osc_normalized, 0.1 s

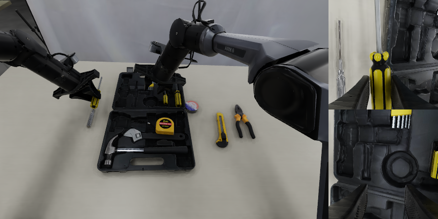R 435 -1 104, 20 36 -91, 9 -93 -35, 39. L 409 193 86, 22 -46 -86, 8 -87 48, 22. Camera 17 -23 472, 66 -3 -75, 0 -100 4

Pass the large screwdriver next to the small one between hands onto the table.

[0.007, -0.024, -0.004, -0.067, -0.021, -0.002, 0.27, -0.036, 0.071, -0.007, 0.068, 0.014, 0.001, 1.00]
